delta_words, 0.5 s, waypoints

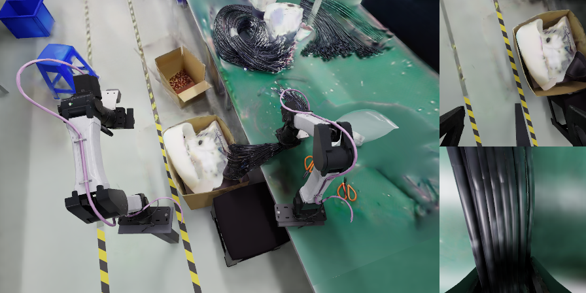R 294 948 506, 4 100 7, 38 5 -92, 31. L -354 681 457, -2 90 44, 100 0 5, 90. Camera 990, 0 88 47, 100 0 0

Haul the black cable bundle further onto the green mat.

R right 66 up 62 away 42 tipaway 4 cw 5 tipright 3 close 31
